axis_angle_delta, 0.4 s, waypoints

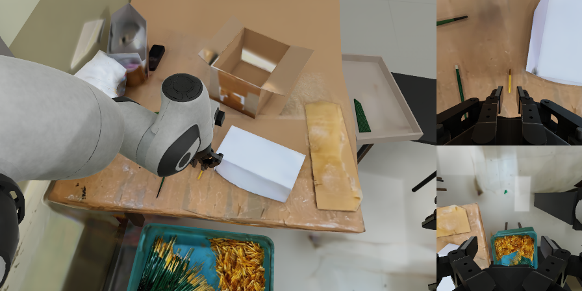R 336 -308 322, 0 -1 -100, -100 -1 0, 85. L 531 114 72, 8 -1 -100, -14 -99 0, 20. Camera 162 -22 816, 50 12 -86, 23 -97 0

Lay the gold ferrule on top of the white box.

left position: -0.1 0.0 -5.1; rotation: 0.14 -0.68 -0.72 0.8; gripper: 2.0
